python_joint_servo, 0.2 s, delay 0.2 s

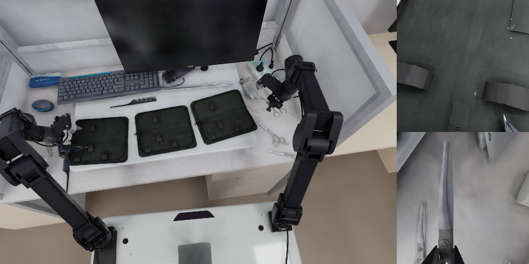R joints -11 117 102 -65 -11 -53, 431 -356 105, 16 15 -97, 67 -74 0, 12. L joints 33 125 96 -76 41 115, 367 413 73, 18 -65 -74, -97 -26 0, 88. Camera -82 -22 917, 46 -3 -89, -9 -100 -1
right.servo_j([-0.186, 2.049, 1.780, -1.136, -0.185, -0.920])
right.gripper.move(0.012)
left.servo_j([0.584, 2.181, 1.678, -1.320, 0.722, 2.009])
left.gripper.move(0.088)

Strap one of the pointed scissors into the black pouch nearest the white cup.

right.servo_j([-0.078, 2.055, 1.788, -1.196, -0.220, -1.137])
right.gripper.move(0.005)
left.servo_j([0.576, 2.197, 1.663, -1.283, 0.680, 1.994])
